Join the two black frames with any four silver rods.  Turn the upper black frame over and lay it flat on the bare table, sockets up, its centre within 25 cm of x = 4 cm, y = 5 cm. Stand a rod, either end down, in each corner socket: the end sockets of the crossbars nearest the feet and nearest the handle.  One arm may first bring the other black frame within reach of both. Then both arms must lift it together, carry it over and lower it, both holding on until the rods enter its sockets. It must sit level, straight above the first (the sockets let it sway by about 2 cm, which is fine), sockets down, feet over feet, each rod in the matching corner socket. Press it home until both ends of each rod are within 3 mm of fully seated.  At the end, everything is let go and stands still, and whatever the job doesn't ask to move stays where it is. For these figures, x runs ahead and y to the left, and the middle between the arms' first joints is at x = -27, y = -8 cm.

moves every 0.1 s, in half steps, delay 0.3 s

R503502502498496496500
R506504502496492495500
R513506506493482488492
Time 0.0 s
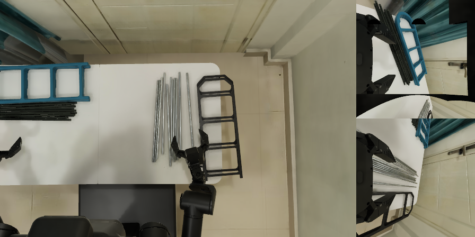C585 R510826269478559578596501527108e509771135 L312828268529559576593503463108e336779149

R522510507487474482492e586476533
R529510511487470480486e596470542
R525510509487468480489
R525514509485470479487
R527512510485470479491
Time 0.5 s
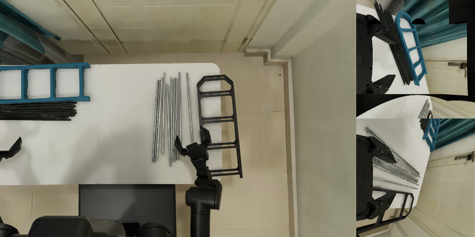C585 R514827270472567568590493544100e520768141 L312828268529559576593503463108e336779149

R527510510487470480488
R529512511487470480491
R527512510485470479487
R527510510485470479491
R526510512487468480487
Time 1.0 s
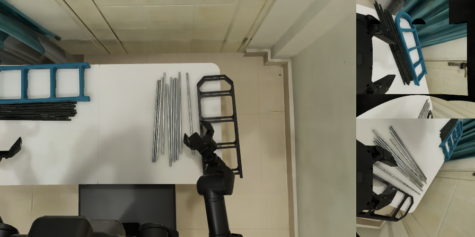C585 R520830272469580551573486567083e538759154 L312828268529559576593503463108e336779149

R529512511487468480491
R530512509485470479487
R529510511485470479491
R529510511487470480487
R530510512488470478491
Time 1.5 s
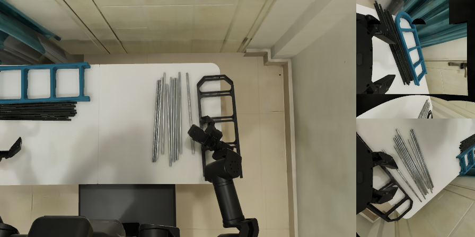C585 R526833274473591532548484586067e548750169 L312828268529559576593503463108e336779149

R529510511487470480487
R527508513487470480491
R528508516489472481487
R522506514489474484491
R514504511493482488494
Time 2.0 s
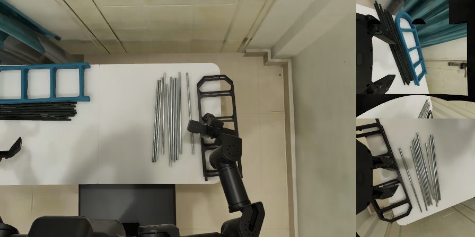C585 R533836276484598514520489597050e551744182 L312828268529559576593503463108e336779149

R511504509495486490491
R513504506492486490493
R513506506492486490494
R512504508495488492500
R508504505494490494500
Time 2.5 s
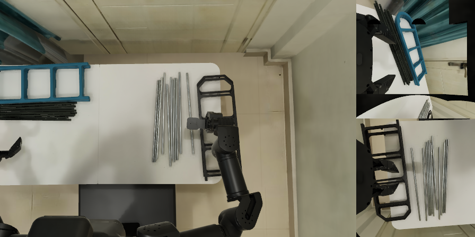C585 R538837278494600504502496600037e549746190 L312828268529559576593503463108e336779149

R510504504495490492500
R504502505498494496500
hold
hold
hold
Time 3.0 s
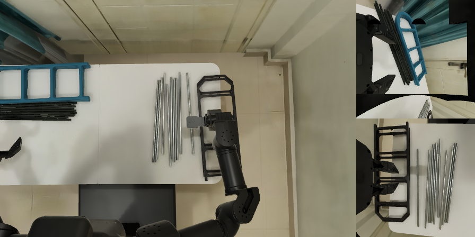C585 R540838279500600500492500600035e547747194 L312828268529559576593503463108e336779149

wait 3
R501516498 L504498500
R504532498 L509498501501502498500
R507548497 L518496502502506497500
R510554499 L528494501503510495500
R507546500 L537488505503512495493
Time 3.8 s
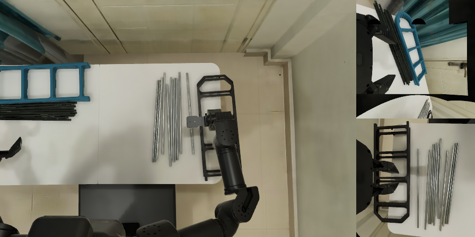C585 R540841279500600500492500600035e546748195 L312828269529558576593503462108e336779149

R502536501 L545484507504514493493
R501522503 L554480508505518492490e486494503
R500514500 L555480507505518492492e485494502
R501506503500500500487 L554484504505518492491
R501502503500500500487 L557484503505518492494
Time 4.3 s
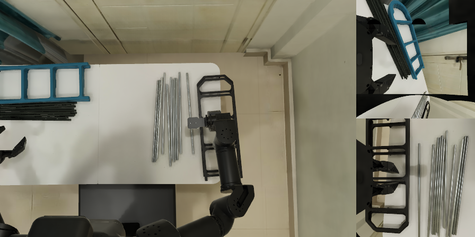C585 R541851278499600499492501600035e542752197 L322824270541554574588499452102e336779149

R501500503500500500468 L555482507505518492492
R502500501500500500474 L557482508505518492494
R500500500500500500484 L554482508505518492492
R501500498500500500490 L555482507505518492494
R501484498500500500490 L555480507505518492491
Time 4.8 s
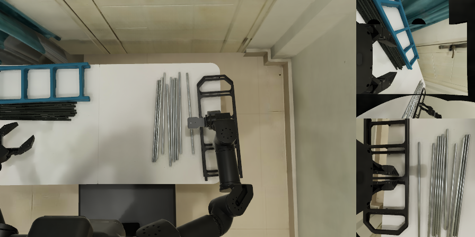C585 R541852279499600499492501600011e542753197 L336820271556547569579495439091e334779151

R501468498500500500490 L557480508505518492493
R486448503501500506490 L552482507505516492491
R469438504500500512490 L551484506505516492494
R475452503501500510490 L535490505504512493500
R465462503501502513490 L528490504503510495494
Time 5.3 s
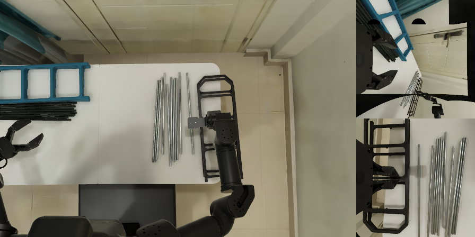C585 R540847278498600499493501600011e543751196 L350815272569539561568493427080e334780156

R446466499500502519490 L531488503503510495495
R436462504499500523490 L537486505503512495500
R463474502500500514490 L524492503502508497500
R460474503502500515490 L522492502502508497495
R445466501500502522490 L529490502503510495495
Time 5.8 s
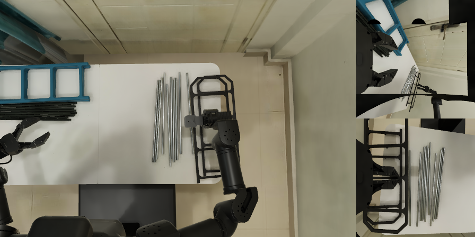C585 R528837278483598498493501600011e546749194 L358813273577534555560492421073e334781159

R435460501499502523490 L537486505504512493500
R458474502500500514490 L524492503502508497500
R457476501500500514490 L524492503502508497495
R445468501499500521490 L529490502503510495495
R432460502501500524490 L536486504504512493500
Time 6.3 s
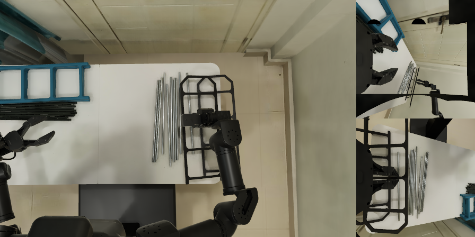C585 R516830278468595498494500600011e546749194 L365810274582530549554491416069e335782163

R458474502502502515490 L524492503503506495500
R458474502500502514490 L524492503502506497495
R444468502499502521490 L531490503503510495495
R432460502501500524490 L537486505504512493500
R460474500500500514490 L524492503502508497500
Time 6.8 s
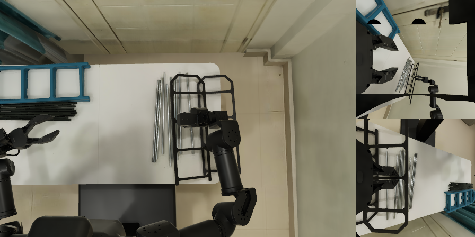C585 R504823278453588498495500600011e545751193 L371808274586526544548492412064e336783167

R460474500500500514490 L524492503502508497495
R445466501500502522490 L529490502503510495495
R433460500501500524490 L536486504504512493500
R458476502500500514490 L524490503503508495500
R458474502499500516490 L526490504502506497495
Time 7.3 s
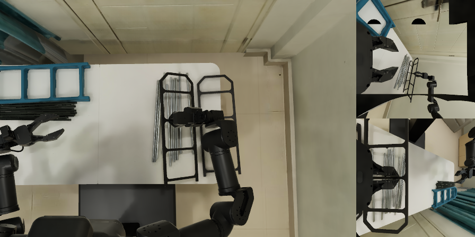C585 R490815278438578497495499600011e543754193 L378806275590521537539492408057e337784171

R444464502499502521490e493508503 L531490503503510495495
R434458503501502524490e492510502 L538488503504512493500
R458474502500500514490 L524492503503508495500
R458476499500500514490 L525492502502508497495
R445466501500502522490 L529488502503510495495
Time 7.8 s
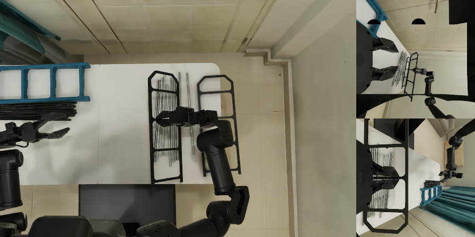C585 R477807278425566497496499600011e540757193 L385803276594516530531494405052e339784175

R432460502501502524490 L538486503504512493500
R458474502500500514490 L524492503500506496500e495496516
R457472501499500516490 L524492503502508497495e492496516
R445464501499502521490 L528492501502510497495
R435460501501502524490 L538486503504512493500
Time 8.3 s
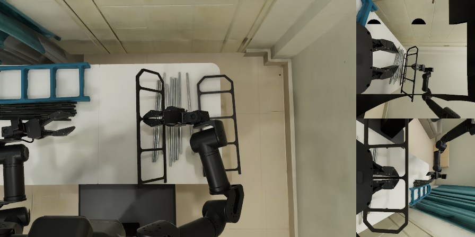C585 R465800278416554497496499600011e537761193 L392801277597511524524494403048e341785181

R460472500502500515490 L525490502503508495500
R458474502499500516490 L524492503502508497495
R444464502499502521490 L528490504503510495495e497494524
R432458502498502525490 L537486505504512493500e499494531
R456474498499500516490 L522496502501508498500
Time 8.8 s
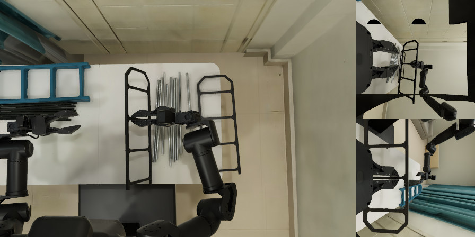C585 R453793278408540497497499600011e532765193 L398799277598508516517496401043e341784186

R458476499499500516490 L521494501502506497495
R447466502502502520490 L527490503503508495500
R433460500501502524490 L534488503503510495500
R456474498499500516490 L522492502502508497500e494492520
R463478498499500513490 L514496500e488490516
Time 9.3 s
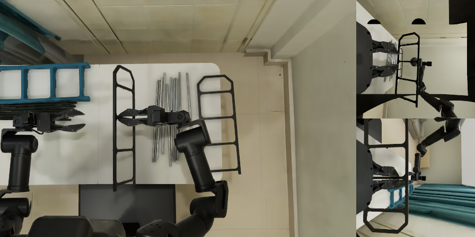C585 R439785279403524498498500600011e526770194 L405797278600504509509498400037e342783191

R463474502500502514490 L512500500500504500500
R460474500499500516490e465520499 L513496501501506498500
R468480498499500513490 L511494502
R476484501501502510490 L509496501
R483488504500502507490 L507496500501502498500
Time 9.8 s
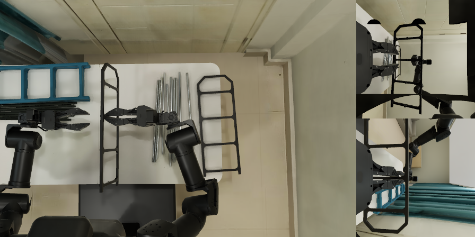C585 R428779278400510498498500600011e519775194 L409795278600502504504499400036e342782195

R486490503498500506490 L507498500e489492510
R487490501500500504490 L506498502e486492510
R487490501501502506490 L504502500500502500500
R486490500501502506490 L504498500
R487492499498500506490 L504498500
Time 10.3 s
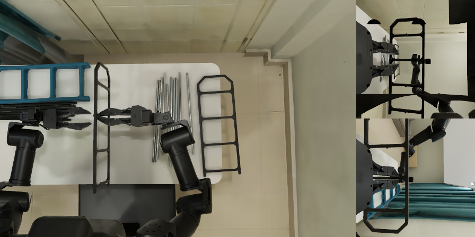C585 R424776278400503498498500600011e514777194 L411794278600501502502500400036e342782196

R491494499 L504498498
R494496501
hold
hold
hold
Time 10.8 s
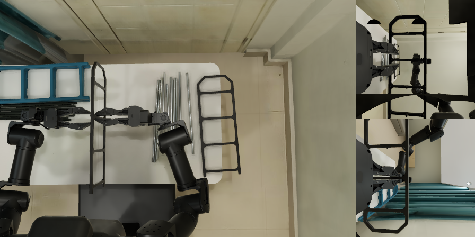C585 R421774278400500499499500600011e512778194 L411794278600500502502500400036e342782197

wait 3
L519502500500502500500
L533502500
L532502499
L523502498
L522502500
L520502498
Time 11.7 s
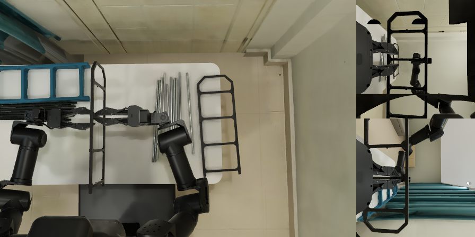C585 R421774278400500499499500600011e512778194 L416794278600500501501500400036e344782197

L517502499
L514500500e496496507
L510500499e493496507
L507500500
L512500500
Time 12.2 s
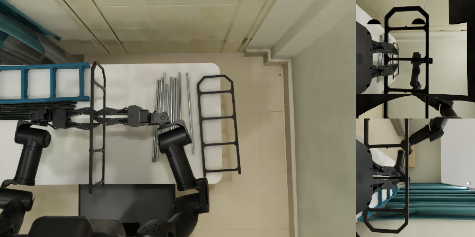C585 R421774278400500499499500600011e512778194 L421795278600500501501499400036e345782198

L509498501
L504498500500502500464
L502500501500502500464
L502500501500500500473
L500500500500500500490
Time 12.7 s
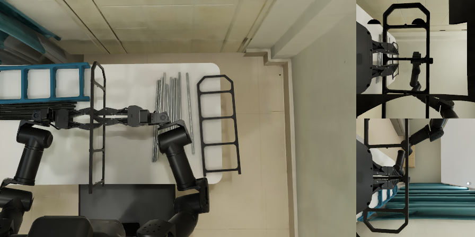C585 R421774278400500499499500600011e512778194 L423795278600500501501499400027e345782198

L500500500500500500490
L500500500500500500490
hold
R500500500500500500517
R500500500500500500517
R523500501500500500515
R545502500500500500507
R567512503503500495500 L500506500500500504490
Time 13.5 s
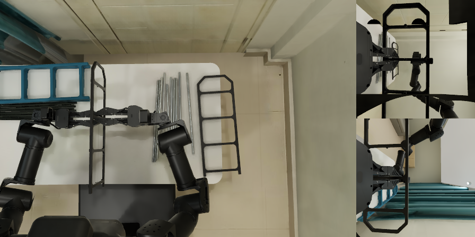C585 R421774278400500499499500600021e513777194 L423795278600500501501499400011e345782198

R573520501508500491500 L500512500501500510490
R557516503507500493500 L500512500501500510490
R544530502512498484500 L499526502499500521490
R538544500522496476500 L498542503498500532490
R541548503526496474500 L497544505501500539490
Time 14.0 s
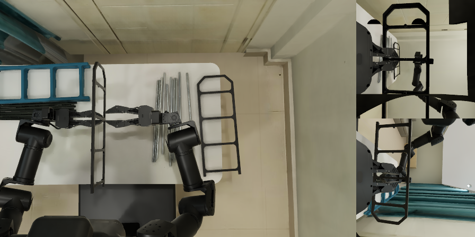C585 R434775279400503498498495600027e518775193 L423796278600504501501499400011e343781198

R539548501526494474500 L500544504501500539490
R539548501527494472500 L501544503501502539490
R539548501527494472500 L501546503500502540490
R539550501527494472500 L500544504500500540490
R539550501524494473500 L500544504501500539490
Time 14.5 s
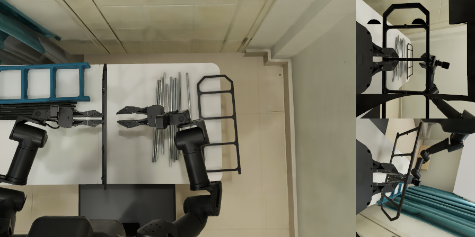C585 R443785279403525497490473596027e522772195 L422809279593537501502498400011e338779200

R540548500524494473500 L500544504501500539490
R540548500527494472500 L500544504500502540490
R539548501526494474500 L500544504500502540490
R538550500522492473500 L501544503501502539490
R532544502517492477500 L503544502500502538490
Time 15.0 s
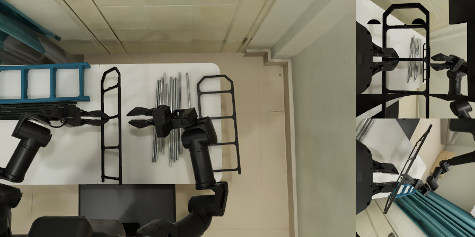C585 R452797279412548502476453585027e526769195 L422822280574568501504498400011e337775205

R525534502515492481500 L503544502499500539490
R522532502514492483500 L502544504500500540490
R522532502514492483500 L501546503499502539490
R522532502512492481500 L498548503499502539490
R522532500510492480500 L497548505500500540490
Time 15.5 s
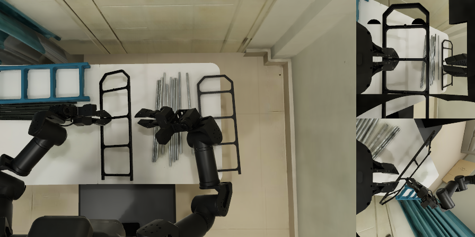C585 R459806280422563505461446574027e528767196 L421834281545589502505499400011e343772215

R519532500509490482500 L498548503500500540490
R519532500509490482500 L497548505499500539490
R518532502509490482500 L494546506498500532490
R518532502509490482500 L492542505500500526490
R518532502507490481500 L491538504500500514490
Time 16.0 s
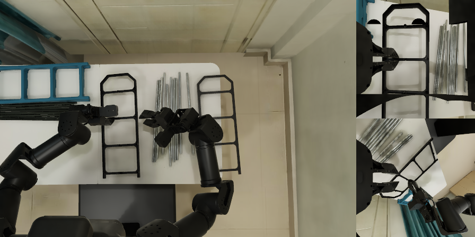C585 R464813280433574506446446564027e529766199 L421847282512599501505500400011e357769224

R516532501506488480500 L495534504500500507490
R516532501506488480500 L493526503
R514532500506488480500 L500518500
R513532499503486481500 L497510501500500500517
R513532499503486481500 L500504500500500500517
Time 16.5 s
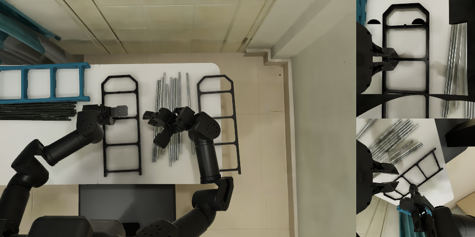C585 R467821280445583505431451554027e528765202 L420856283500600500505500400011e367768226

R513532501504486479496 L498490499500500500515e489490510
R512532500502486478500 L498478499500500500507e482486513
R509532501501486479500 L490458505503498495500
R509532501501486479500 L487448499502496489500
R510532499500486478500 L475452494505492482500
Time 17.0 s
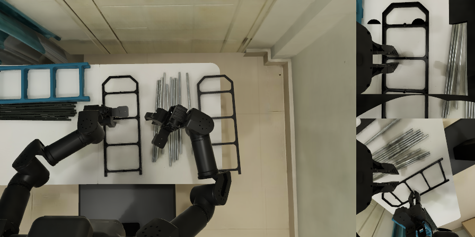C585 R470829280460592503418463543025e526764207 L420855282500600500505500400026e365768226

R510532499500484478500 L473460487507488471500
R509532501501484479500 L461468482507486467500
R509530501501486479500 L461466482507486467500
R510530499500486478500 L464464482507486467500
R510532499500484478500 L463464484507486467500
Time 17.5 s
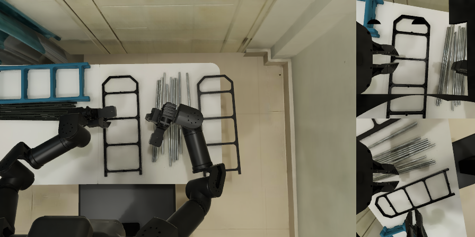C585 R472836280477597500407478531024e521763213 L414844280518598506513503401026e348770220

R509532501500484478495 L460466484507486467500
R509530501500484478495 L459466486509484468500
R509528501500486481500e484490521 L459468486508484469500
R510524499501488484500e488490519 L464472486506488473500
R510518499501492487500 L468480491505490482500
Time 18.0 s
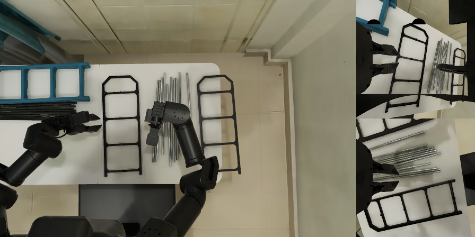C585 R473844281495600498402496517021e516762218 L406835276545588516526504404026e331774200

R506514499499494490500 L473484494504492486500
R506512499500496493500 L480484494504494486500
R507510500500496493500 L481488497503494488500
R507508500499498494500 L483490496501494491500
R504508500499498494500 L483490496503494492500
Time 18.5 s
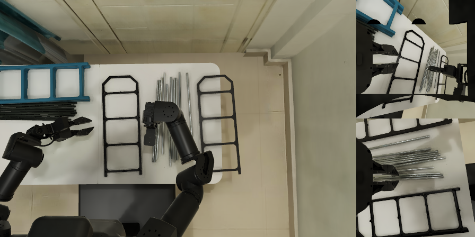C585 R474848281505600499401505510020e513761222 L400829274559577523534502406026e325776185

R507506500 L489492498503498495500
R506508499500498496500 L488496497502498494500
R507510500500496493500 L488492497503496492500
R504508498499496494500 L488496497500496496500
R503504499 L494498498
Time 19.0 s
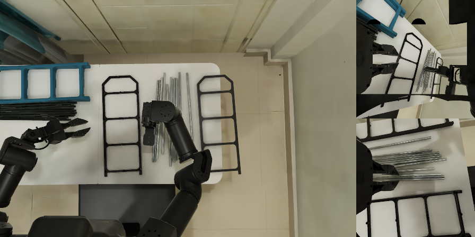C585 R475849281509600499401509508020e511761223 L397827273564572526537501407026e323776180

R506504499
R506502499
R506502499
R504502498
R504502498
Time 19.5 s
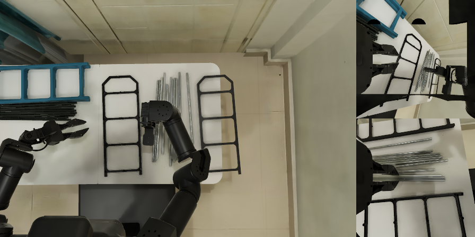C585 R475850281511599499401511506020e510761223 L396826272565571528539500408026e323776177

R506502499
R506502499
R506502499
R504502498
R506502499
R504502498
R504502498
R504502498
R504502498
R504502498
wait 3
R504506500
R507512500
R508512498
R504512500
R503514499
R500514500
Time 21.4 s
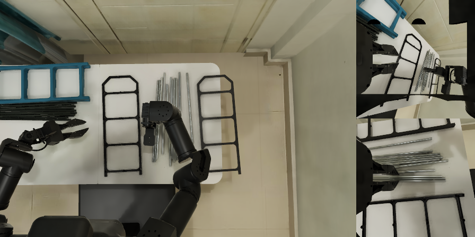C585 R476851281511599499401511506020e510761223 L396826272565571528539500408026e323776177

R497508501
R499508502
R499512502
R500500500
R500500500500500500500
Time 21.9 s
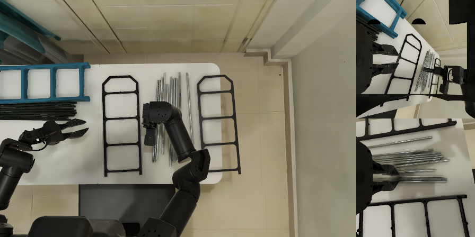C585 R476854281511599499401511506020e510761223 L396826272565571528539500408026e323776177

hold
hold
R494502501
R489504502
R485504502
